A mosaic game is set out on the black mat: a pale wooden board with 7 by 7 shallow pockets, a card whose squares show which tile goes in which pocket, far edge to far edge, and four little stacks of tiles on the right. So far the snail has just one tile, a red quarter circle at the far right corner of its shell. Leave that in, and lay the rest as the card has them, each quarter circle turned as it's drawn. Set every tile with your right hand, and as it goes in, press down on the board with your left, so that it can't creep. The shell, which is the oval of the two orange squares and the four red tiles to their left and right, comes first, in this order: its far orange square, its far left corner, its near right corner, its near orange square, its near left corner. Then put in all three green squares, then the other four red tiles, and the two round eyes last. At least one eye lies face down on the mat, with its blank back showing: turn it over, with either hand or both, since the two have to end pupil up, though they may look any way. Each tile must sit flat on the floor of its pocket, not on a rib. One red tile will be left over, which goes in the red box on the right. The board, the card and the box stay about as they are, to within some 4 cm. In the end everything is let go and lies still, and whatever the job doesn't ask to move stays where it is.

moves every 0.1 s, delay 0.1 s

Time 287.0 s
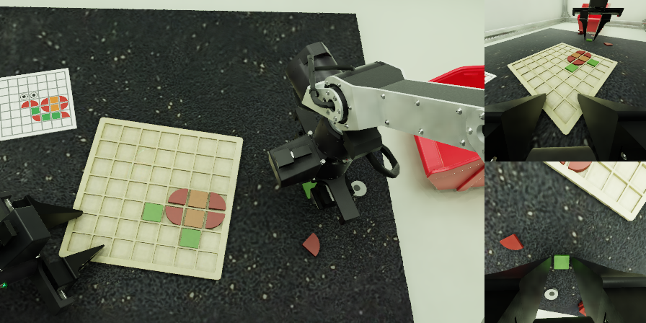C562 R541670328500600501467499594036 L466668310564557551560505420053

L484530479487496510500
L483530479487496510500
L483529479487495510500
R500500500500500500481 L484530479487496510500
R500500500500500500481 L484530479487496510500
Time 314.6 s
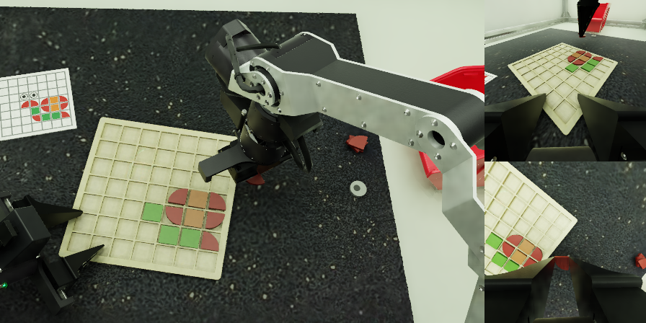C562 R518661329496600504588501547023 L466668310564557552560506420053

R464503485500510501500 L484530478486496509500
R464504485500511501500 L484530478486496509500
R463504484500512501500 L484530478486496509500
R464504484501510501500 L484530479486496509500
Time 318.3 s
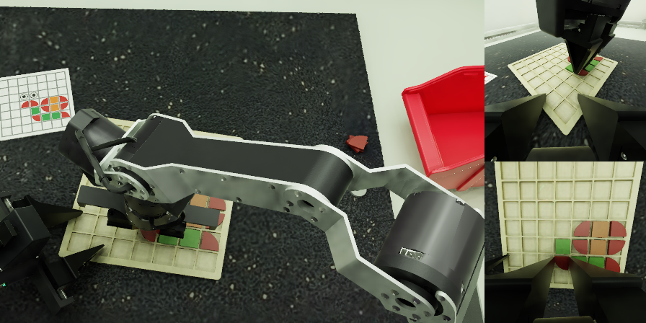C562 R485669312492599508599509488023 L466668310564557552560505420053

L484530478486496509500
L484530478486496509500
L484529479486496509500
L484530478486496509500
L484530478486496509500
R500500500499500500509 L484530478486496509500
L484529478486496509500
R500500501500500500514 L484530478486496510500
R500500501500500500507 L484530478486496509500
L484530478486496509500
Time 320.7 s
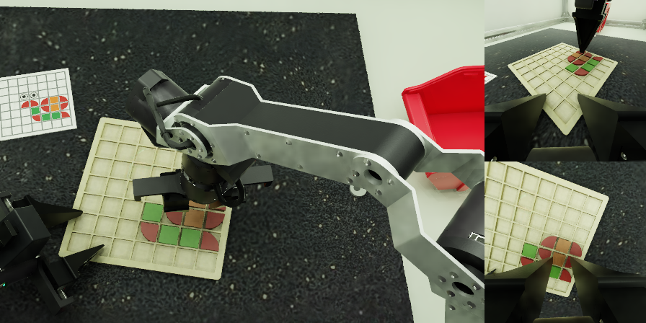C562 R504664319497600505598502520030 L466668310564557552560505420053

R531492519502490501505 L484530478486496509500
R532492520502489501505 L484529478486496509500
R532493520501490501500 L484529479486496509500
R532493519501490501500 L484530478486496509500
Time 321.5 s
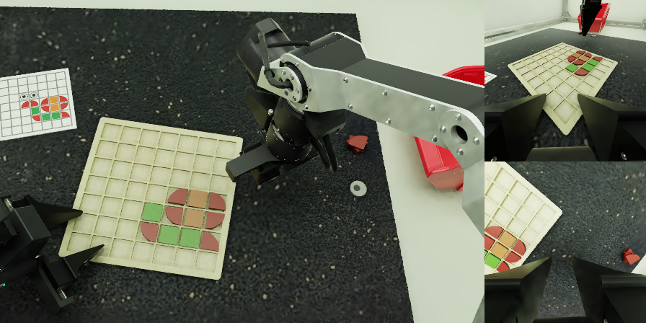C562 R529662331499600502585500553035 L466668310564557552560505420053

R533496520502490501500 L484530478486496509500
R533496520502490501500 L484530478486496510500
R534497521502490500500 L484530478486496509500
R533497521502490500500 L484530478486496509500
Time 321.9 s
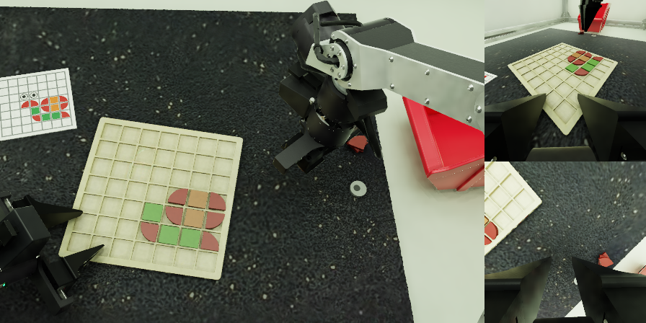C562 R542661337499600501574500567035 L466668310564557552560505420053

R532498521502490500500 L484529479486496509500
R530499519501491500500 L484530478486496509500
R526499517501493500500 L484530478486496510500
R521500515502494500500 L484530478486496510500
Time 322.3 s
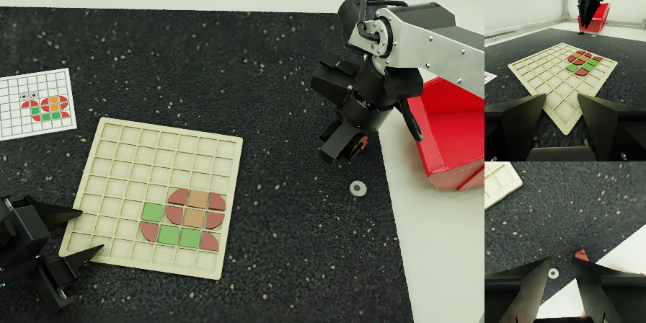C562 R554661342500600500562500578035 L466668310564557552560505420053

R516500514502493500500 L484530478486496509500
R514500512502492500500 L484530478486496509500
R511500511502493500500 L484529479486496509500
R510499510502495500500 L484530478486496509500
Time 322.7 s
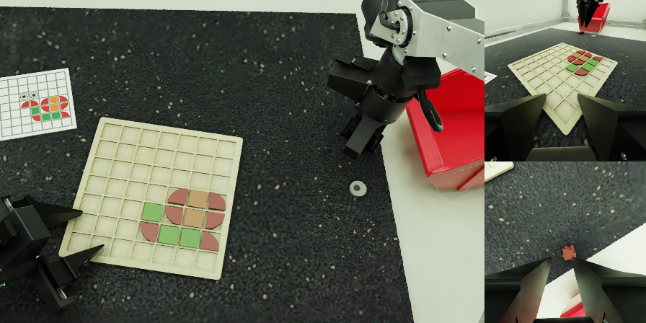C562 R560662345500600499553501585035 L466668310564557552560505420053

R508499510502495500500 L484530478486496509500
R506498509503497500500 L484530478486496509500
R503501507503496500500 L484530478486496509500
R501504507502493500500 L484530478486496509500
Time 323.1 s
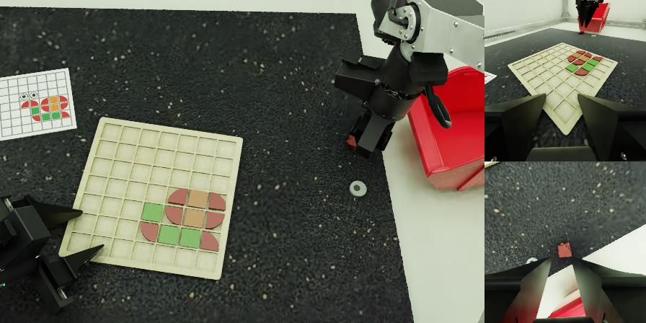C562 R562662346500600498547501588035 L466668310564557552560505420053

R500505506502493500500 L484530478486496509500
R500503506502496500500 L484529478487496509500
R500500506 L484530478486496509500
R500498506 L484530478486496509500
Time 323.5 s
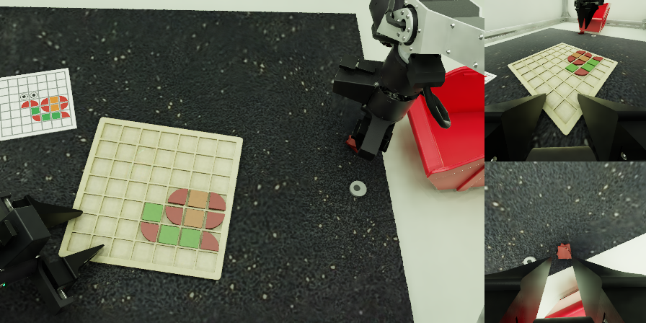C562 R562664347501600498541502591035 L466668310564557552560505420053

R500498506503500500500 L484530478486496509500
R500498506503500500500 L484530478486496509500
R500498506503500501500 L484530478486496509500
R500498505 L484530478486496509500
R501498503 L484530478486496509500
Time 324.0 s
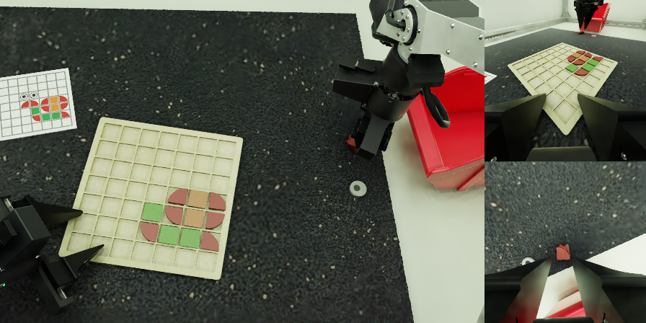C562 R562664347500600499541501591035 L466668310564557552560505420053

L484530478486496509500
L484530478486496509500
L484529478486496509500
L484530478486496509500
R500503500500499500500 L484530478486496509500
R501506500500497500500 L484530478486496509500
R501508500500497500500 L484530478486496509500
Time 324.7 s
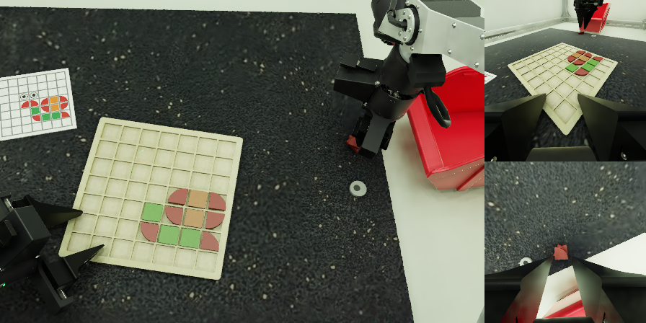C562 R562664348500600500539500592035 L466668310564557552560505420053

R501508498499498500500 L484530478486496509500
R501508497 L484530478486496509500
R500508498 L484530478486496509500
R500506498 L484529478486496509500
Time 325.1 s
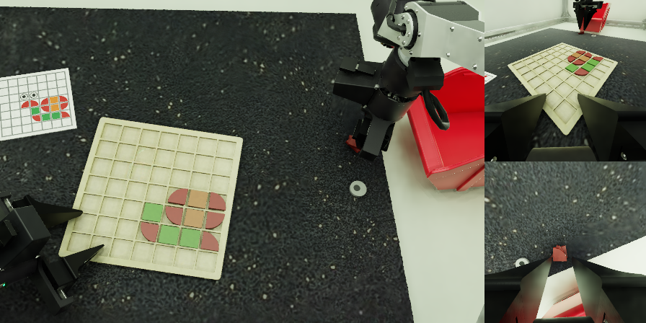C562 R562666349500600501537499593035 L466668310564557552560505420053

R500504498 L484529478486496509500
R500503498 L484530478486496509500
R500502499 L484530478486496509500
R500502498 L484530478486496509500
R500502498 L484530478486496509500
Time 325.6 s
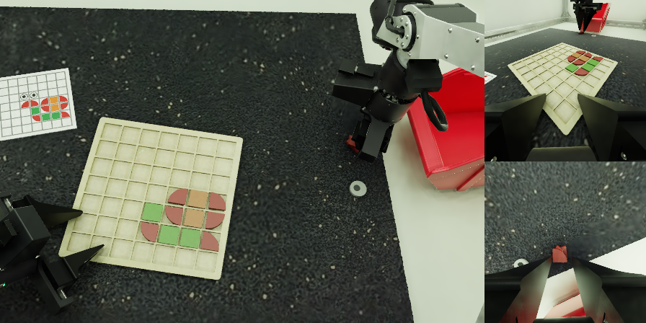C562 R563667349500600501537499593035 L466668310564557552560505420053

L484530478486496509500
L484530478486496509500
L484530478486496509500
L484529478487496509500
R500500500500500500482 L484530478486496509500
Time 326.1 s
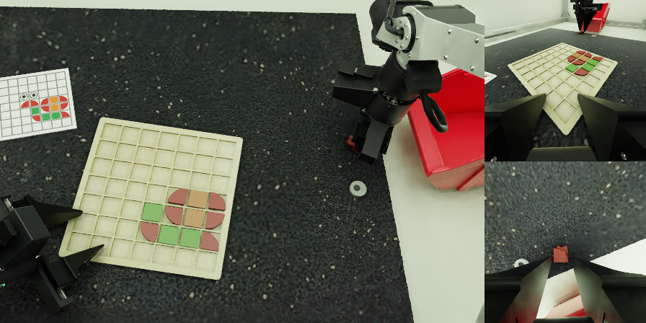C562 R563667348500600500537500593035 L466668310564557552560505420053

R500500500500500500482 L484530478486496509500
R500500500500500500489 L484530478486496509500
R500500500500500500494 L484529478486496509500
R500500500500500500494 L484529478486496509500
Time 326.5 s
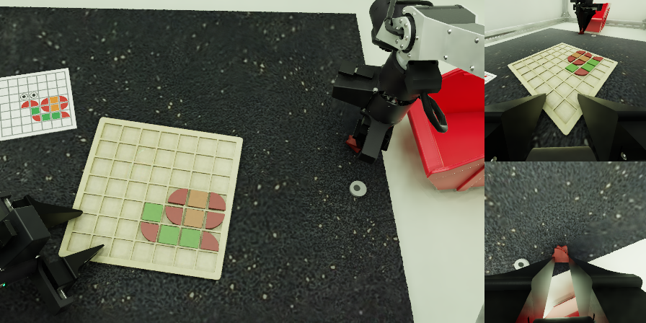C562 R563667348500600500537500593023 L466668310564557552560505420053

R500500500500500500494 L484530478486496509500
R500494500500500500504 L484530478486496509500
R500488500 L484530478486496509500
R489486498501499499500 L484530478486496509500
R479485498503497499500 L484530478486496509500
R467487495502496499500 L484530478486496509500
R463489493502496499500 L484529478487496510500
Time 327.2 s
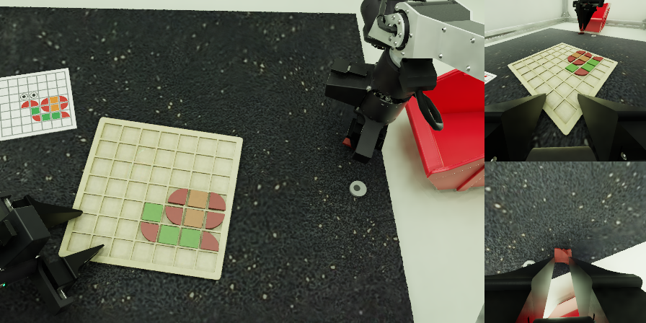C562 R558664346501600500536500593023 L466668310564557552560505420053

R463492493501496499500 L484530478486496510500
R463493493502496499500 L484530478486496509500
R462494492501496499500 L484530478486496509500
R463494493502496499500 L484530478486496509500
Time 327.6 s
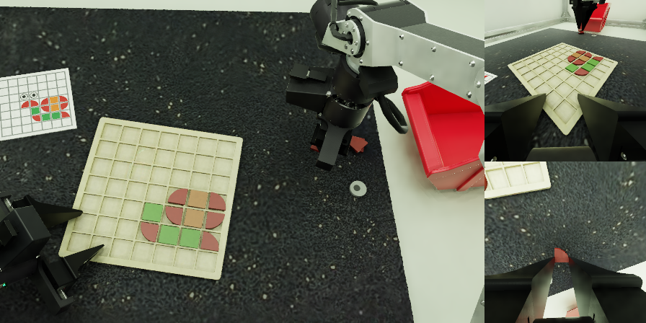C562 R545663343502600500533499594023 L466668310564557552560505420053

R463495493502496499500 L484530478486496509500
R462496492501496499500 L484530478486496509500
R462497492501496499500 L484530478486496509500
R462499492501496499500 L484530478486496509500
